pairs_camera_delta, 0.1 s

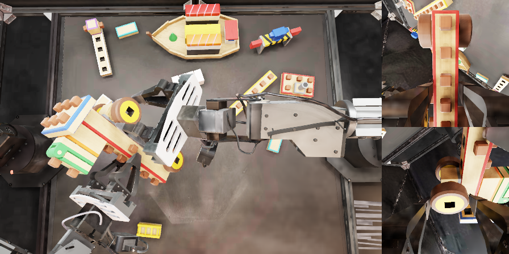R -103 -24 406, -87 -7 50, -34 81 -48, 51. L -117 62 459, 44 -64 63, -76 11 64, 31. Camera 697, 0 -13 -99

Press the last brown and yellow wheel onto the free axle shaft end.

R: position x=+0 y=+0 z=-11 rotation rx=-0.3 ry=-1.2 rz=+0.1 grip=-40 | L: position x=+0 y=+0 z=+0 rotation rx=+0.0 ry=+0.0 rz=+0.0 grip=-31
